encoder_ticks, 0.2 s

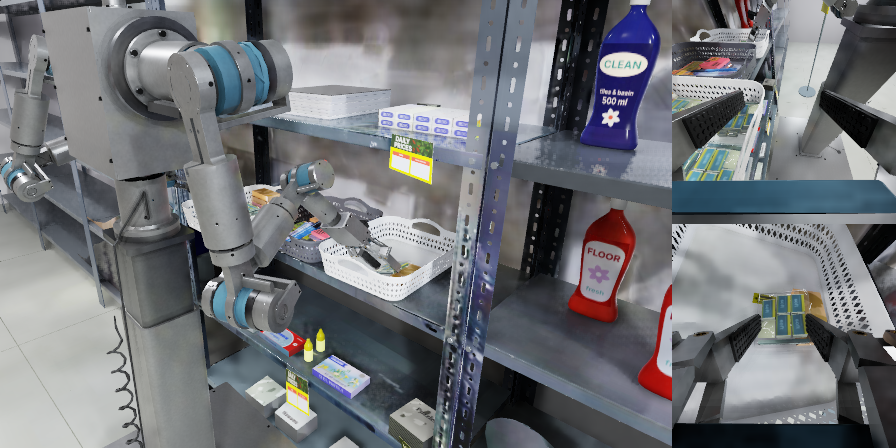R joints 97 -84 -106 -111 -16 78 8, 465 -299 28, 68 -19 -71, 2 -96 28, 58. L joints 104 74 -98 -118 -80 90 73, 202 219 112, 11 -89 -45, -99 -12 0, 93. Camera -352 -954 551, 65 67 -37, 72 -69 1
3150,1087,841,788,1860,2930,2141,58,3237,2892,933,706,1136,3072,2884,93

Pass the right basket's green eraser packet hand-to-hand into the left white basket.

3169,1074,860,734,1873,2990,2105,48,3239,2893,935,706,1137,3072,2886,93
